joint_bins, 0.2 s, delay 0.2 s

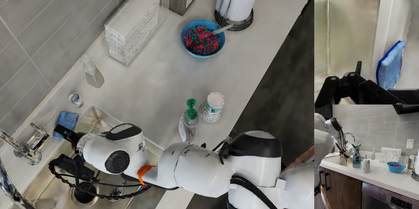R joints 64 61 -33 -79 -22 179 144, 671 573 21, 72 26 -64, 57 31 76, 88. Camera 219 508 1062, 31 -23 -92, -60 -80 0

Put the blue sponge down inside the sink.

128 128 128 128 129 128 127 255
